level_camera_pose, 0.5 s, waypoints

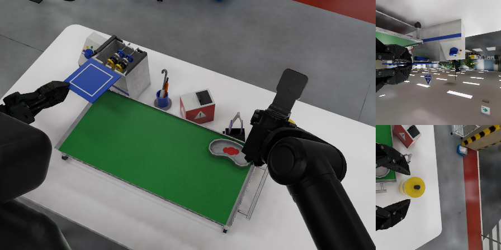R 226 777 518, 34 72 60, 86 1 -50, 59. L -335 861 696, 82 -1 57, 0 -100 0, 4. Camera 1007, 0 83 55, 100 0 0
R557694380534572560586501450059 L416715424582499557500400500004

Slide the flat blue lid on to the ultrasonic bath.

R557694380534572560586501450060 L424716436582499557499400499000
